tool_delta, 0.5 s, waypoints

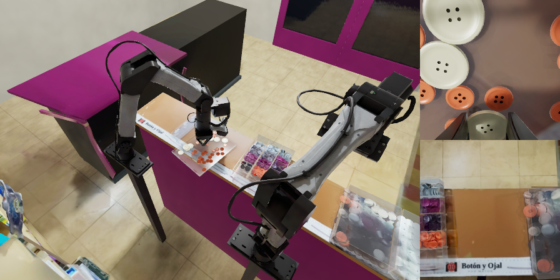R 368 504 420, 29 87 39, 80 0 -60, 98. L -26 807 680, -2 100 -1, 14 0 -99, 26. Camera 827, 0 76 65, 100 0 0

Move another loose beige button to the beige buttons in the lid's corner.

R500500500 L454537469501505500496
